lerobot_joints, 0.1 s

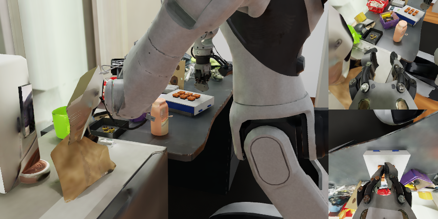R joints 40 -49 -72 -129 -98 -39 3, 239 -242 93, -4 1 -100, 24 97 0, 0. L joints 63 2 -23 -111 46 -23 28, 309 258 180, 43 -80 -42, -88 -47 -1, 34. Camera -169 1136 543, 36 -86 -35, -92 -39 -1
{"right_j1.pos": 39.9, "right_j2.pos": -48.5, "right_j3.pos": -72.3, "right_j4.pos": -129.1, "right_j5.pos": -98.4, "right_j6.pos": -39.0, "right_j7.pos": 2.8, "right_grip.pos": 0, "left_j1.pos": 62.9, "left_j2.pos": 1.7, "left_j3.pos": -22.5, "left_j4.pos": -111.0, "left_j5.pos": 46.4, "left_j6.pos": -22.8, "left_j7.pos": 27.5, "left_grip.pos": 28}

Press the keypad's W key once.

{"right_j1.pos": 40.8, "right_j2.pos": -50.0, "right_j3.pos": -72.8, "right_j4.pos": -122.6, "right_j5.pos": -101.4, "right_j6.pos": -37.2, "right_j7.pos": -6.0, "right_grip.pos": 0, "left_j1.pos": 62.9, "left_j2.pos": 1.7, "left_j3.pos": -22.5, "left_j4.pos": -111.0, "left_j5.pos": 46.4, "left_j6.pos": -22.8, "left_j7.pos": 27.5, "left_grip.pos": 28}
